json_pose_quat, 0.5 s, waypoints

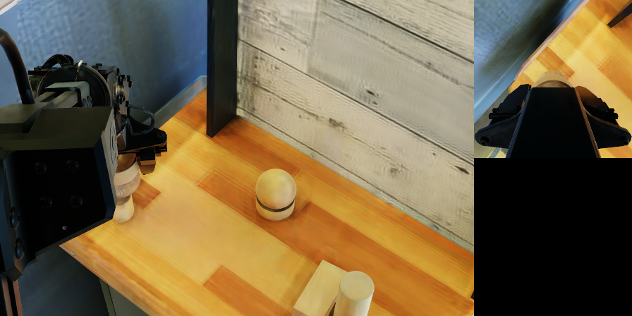R 291 274 90, 23 24 -94, 71 -70 -1, 47. Camera 13 -121 671, 48 41 -78, 66 -75 0
{"arm": {"position": [0.291, 0.274, 0.090], "rotation": [0.069, -0.909, -0.380, -0.157], "gripper": 0.047}}

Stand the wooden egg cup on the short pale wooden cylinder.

{"arm": {"position": [0.287, 0.276, 0.086], "rotation": [0.067, -0.907, -0.383, -0.160], "gripper": 0.036}}
